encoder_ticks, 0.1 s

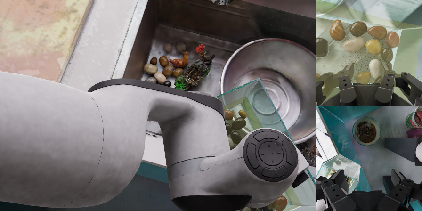R joints 0 -40 1 -154 0 114 45, 333 -306 500, -1 -1 -100, -100 0 1, 85. L joints -35 39 -12 -106 3 150 -71, 444 -189 228, -1 -14 -99, -36 -92 13, 51. Camera 297 -77 1031, 24 17 -96, 59 -81 0
2044,1597,2056,300,2043,3341,2562,85,1647,2494,1908,843,2084,3754,1244,51

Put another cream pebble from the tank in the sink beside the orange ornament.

2044,1597,2056,300,2043,3341,2562,85,1634,2494,1920,851,2093,3740,1233,11
